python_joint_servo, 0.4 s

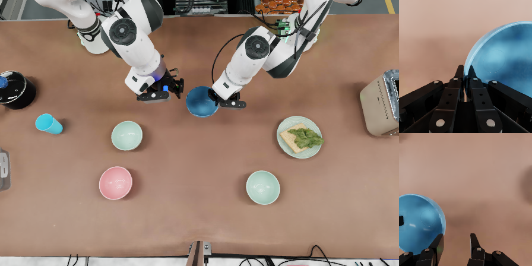R joints 19 9 23 -113 8 129 36, 441 -84 253, -1 22 -98, 3 -98 -22, 40. L joints -25 13 -20 -121 -10 143 -37, 434 88 179, 0 -25 -97, 1 -97 25, 7. Camera 854 31 1052, -32 -2 -95, -1 100 -2
right.servo_j([0.332, 0.164, 0.401, -1.968, 0.141, 2.248, 0.627])
right.gripper.move(0.040)
left.servo_j([-0.430, 0.232, -0.343, -2.112, -0.171, 2.499, -0.649])
left.gripper.move(0.007)

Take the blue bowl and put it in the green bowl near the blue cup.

right.servo_j([0.358, 0.211, 0.400, -1.938, 0.102, 2.274, 0.683])
left.servo_j([-0.461, 0.276, -0.326, -2.022, -0.108, 2.445, -0.723])
left.gripper.move(0.000)
